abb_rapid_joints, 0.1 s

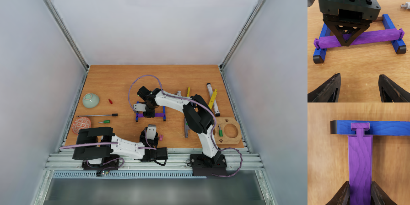R joints 49 123 92 -48 -10 -43, 277 52 44, -1 26 -97, 100 3 0, 22. L joints -87 102 45 -24 -64 -75, 165 28 74, 90 -4 -43, -7 -99 -7, 46. Camera -107 4 858, 51 0 -86, 0 -100 0
T_ROB_R: MoveAbsJ [48.9,122.6,92.2,-48.5,-9.7,-42.7], vmax, fine, tool0;
T_ROB_R: g_MoveTo 21.9;
T_ROB_L: MoveAbsJ [-87.4,101.6,45.1,-24.2,-64.1,-75.0], vmax, fine, tool0;
T_ROB_L: g_MoveTo 45.9;

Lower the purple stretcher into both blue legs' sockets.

T_ROB_R: MoveAbsJ [48.8,123.1,91.4,-47.1,-9.6,-42.7], vmax, fine, tool0;
T_ROB_R: g_MoveTo 0.0;
T_ROB_L: g_MoveTo 46.0;
